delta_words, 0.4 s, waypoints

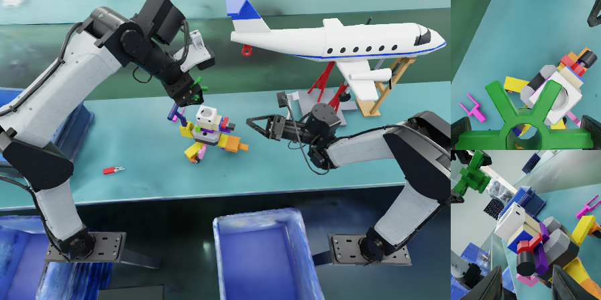R 73 545 403, -96 1 28, 19 76 63, 38. L -89 446 436, 40 86 31, 48 9 -87, 82. Camera 714, -1 87 49, 100 1 0

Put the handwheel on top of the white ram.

R right 0 tipaway 0 open 1 L right 25 down 21 near 11 tipnear 3 tipright 2 close 12
